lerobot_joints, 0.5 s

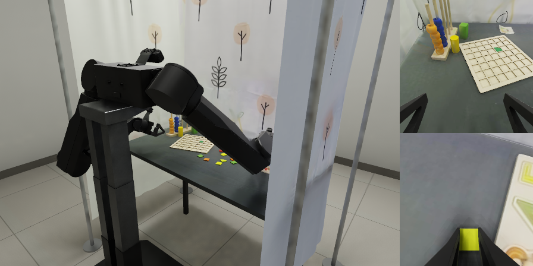R joints -41 28 43 -60 -46 4 43, 609 -236 15, 59 23 -78, 35 -94 -1, 23. L joints -20 -11 10 126 15 -2 -44, 331 275 113, 89 0 -45, 0 -100 0, 99. Camera -559 -776 589, 72 60 -34, 64 -77 0
{"right_j1.pos": -41.1, "right_j2.pos": 27.9, "right_j3.pos": 43.3, "right_j4.pos": -59.7, "right_j5.pos": -45.8, "right_j6.pos": 3.7, "right_j7.pos": 43.2, "right_grip.pos": 23, "left_j1.pos": -20.3, "left_j2.pos": -10.8, "left_j3.pos": 10.1, "left_j4.pos": 126.1, "left_j5.pos": 14.7, "left_j6.pos": -1.5, "left_j7.pos": -43.6, "left_grip.pos": 99}

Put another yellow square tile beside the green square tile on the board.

{"right_j1.pos": -40.8, "right_j2.pos": 27.0, "right_j3.pos": 43.4, "right_j4.pos": -60.4, "right_j5.pos": -41.8, "right_j6.pos": 6.9, "right_j7.pos": 28.3, "right_grip.pos": 17, "left_j1.pos": -20.3, "left_j2.pos": -10.8, "left_j3.pos": 10.1, "left_j4.pos": 126.1, "left_j5.pos": 14.7, "left_j6.pos": -1.5, "left_j7.pos": -43.6, "left_grip.pos": 99}
